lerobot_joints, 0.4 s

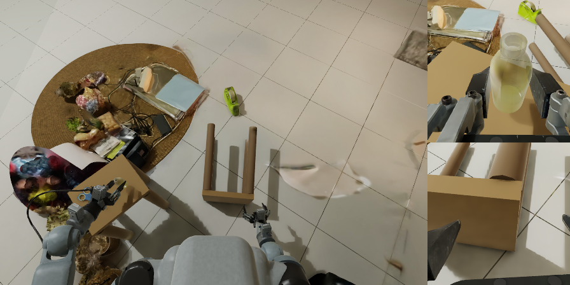R joints -115 73 27 122 12 -13 3, 292 -204 221, 80 12 -59, 14 -99 -2, 101. L joints 150 -47 -108 -127 -67 18 32, 336 417 522, 81 -30 -50, -35 -94 0, 36. Camera 100 0 1458, 41 1 -91, 1 -100 -1
{"right_j1.pos": -115.2, "right_j2.pos": 73.5, "right_j3.pos": 26.9, "right_j4.pos": 122.5, "right_j5.pos": 11.8, "right_j6.pos": -13.3, "right_j7.pos": 2.9, "right_grip.pos": 100, "left_j1.pos": 149.7, "left_j2.pos": -46.5, "left_j3.pos": -108.0, "left_j4.pos": -126.6, "left_j5.pos": -66.8, "left_j6.pos": 18.5, "left_j7.pos": 31.7, "left_grip.pos": 35}

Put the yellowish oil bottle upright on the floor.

{"right_j1.pos": -115.2, "right_j2.pos": 73.5, "right_j3.pos": 26.9, "right_j4.pos": 122.5, "right_j5.pos": 11.8, "right_j6.pos": -13.3, "right_j7.pos": 2.9, "right_grip.pos": 100, "left_j1.pos": 150.4, "left_j2.pos": -55.4, "left_j3.pos": -107.0, "left_j4.pos": -130.9, "left_j5.pos": -59.0, "left_j6.pos": 12.3, "left_j7.pos": 46.7, "left_grip.pos": 0}
